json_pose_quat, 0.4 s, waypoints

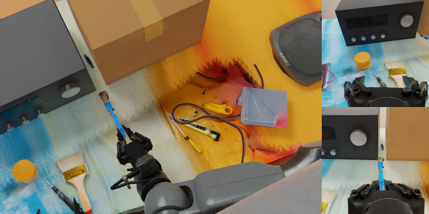R 396 0 72, 80 6 -59, 7 -100 0, 14. L 283 225 99, 79 -10 -61, -14 -99 -2, 89. Camera 125 16 1120, 26 -13 -96, -45 -90 0
{"right": {"position": [0.396, 0.000, 0.072], "rotation": [0.017, -0.892, -0.029, -0.450], "gripper": 0.014}, "left": {"position": [0.283, 0.225, 0.099], "rotation": [0.021, 0.895, -0.069, 0.441], "gripper": 0.089}}

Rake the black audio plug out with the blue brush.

{"right": {"position": [0.404, -0.001, 0.070], "rotation": [0.012, -0.895, -0.026, -0.444], "gripper": 0.000}}
